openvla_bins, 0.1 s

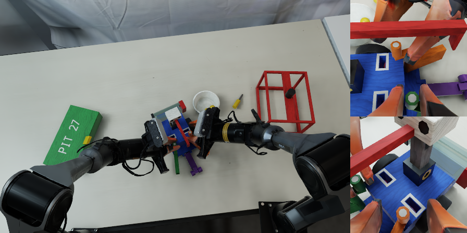R 50 48 828, -74 2 68, 32 -87 37, 37. L -2 87 818, 78 -3 62, 35 85 -40, 12. Camera 867, -4 -39 -92

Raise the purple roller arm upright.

129 128 128 128 128 128 94 128 128 128 128 128 128 17
